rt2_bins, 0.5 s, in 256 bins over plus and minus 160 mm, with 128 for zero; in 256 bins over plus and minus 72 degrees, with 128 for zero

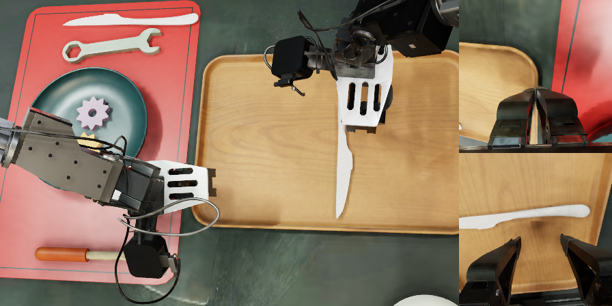R 102 -215 31, 1 2 -100, 100 -8 1, 59. L -17 22 17, 20 -21 -96, 1 98 -22, 5. Camera -251 -205 841, 32 20 -93, 7 -98 -19

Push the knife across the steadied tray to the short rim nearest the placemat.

0 128 128 121 128 128 128 0 128 128 128 128 128 128 255
